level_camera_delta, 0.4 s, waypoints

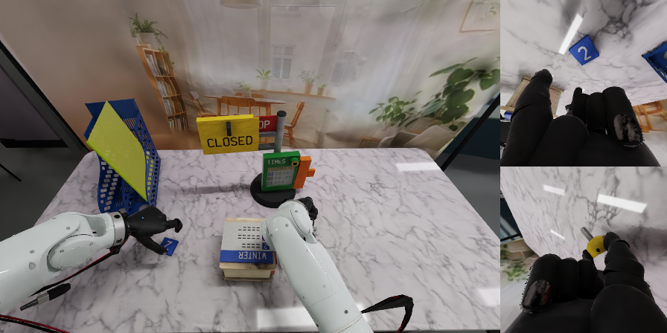R 176 642 346, 10 99 -4, -44 1 -90, 40, tips 11 -110 202, 15 -165 200, -3 -121 122, 12 -123 89, 27 -118 103. L -251 625 287, 42 88 -22, 26 12 96, 57, tips -30 98 222, -29 166 205, -22 118 121, -8 119 114, 8 117 107. Camera 704, 0 73 68, 100 0 0

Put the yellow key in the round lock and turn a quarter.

R499504526508449495460t500500500i500500500 L533467479476498455504t500500500i500500500
